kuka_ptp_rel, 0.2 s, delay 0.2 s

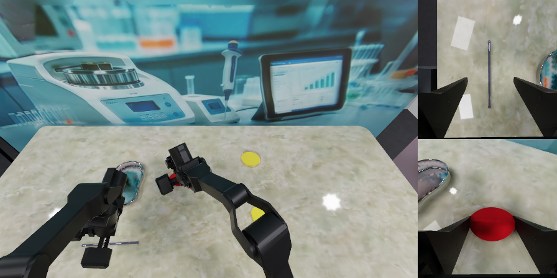R joints 35 129 92 -13 1 2, 470 101 23, 54 35 -77, 54 -84 -1, 75. L joints 2 84 53 -59 -17 -91, 229 281 57, -2 29 -96, 100 6 -1, 86. Camera 13 -18 701, 69 1 -72, 1 -100 0

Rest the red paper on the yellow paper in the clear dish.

R: PTP_REL {A1 0.00, A2 -1.73, A3 2.58, A4 -4.05, A5 0.00, A6 0.00}
R: GRIP(72.3)
L: GRIP(86.0)
